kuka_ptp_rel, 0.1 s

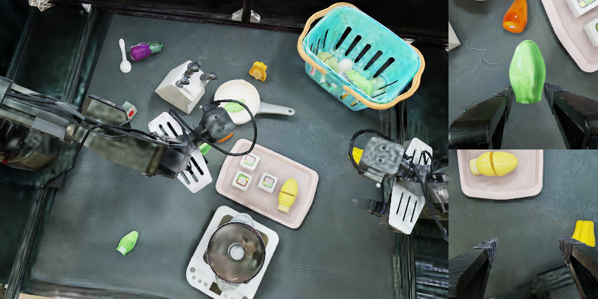R joints 20 -41 51 -14 63 44, -29 -262 152, 11 34 -94, 95 -32 -1, 62. L joints -9 6 18 22 60 -61, 9 82 103, 30 -15 -94, -74 -66 -13, 31. Camera -139 -1 699, 26 2 -96, 12 -99 1

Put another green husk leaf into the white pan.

R: GRIP(62.1)
L: PTP_REL {A1 3.10, A2 3.20, A3 -5.68, A4 -0.17, A5 2.85, A6 -2.93}
L: GRIP(27.5)
